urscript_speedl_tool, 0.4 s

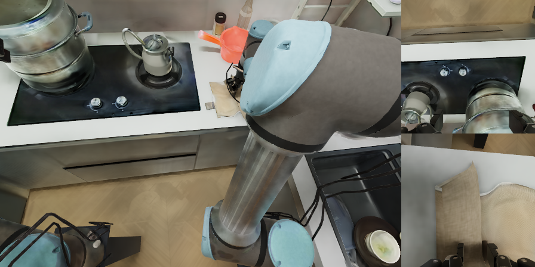R 226 712 558, 0 100 0, -98 0 -22, 35. L -393 321 304, -4 88 46, -100 0 -9, 87. Camera 745, 7 89 44, 100 -8 0

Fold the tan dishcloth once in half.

speedl(in_tool([0.000, 0.007, 0.008, 0.00, 0.00, 0.00]), a=5) # right
rq_move(152) # right
speedl(in_tool([0.000, 0.000, 0.000, 0.00, 0.00, 0.00]), a=5) # left
rq_move(0) # left
